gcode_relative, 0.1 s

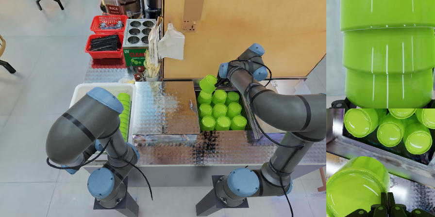R 581 -299 283, 0 44 -90, -94 -31 -15, 4. L 244 447 65, -3 0 -100, -5 -100 0, 78. Camera -197 44 1188, 56 -1 -83, -1 -100 0

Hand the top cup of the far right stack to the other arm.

T1 G91 G1 X-9.4 Y27.5 Z5.1 A3.2 B0.1 C0.0 S0.0
T2 G91 G1 X5.4 Y-1.4 Z-0.1 A0.0 B-0.2 C0.5 S78.4
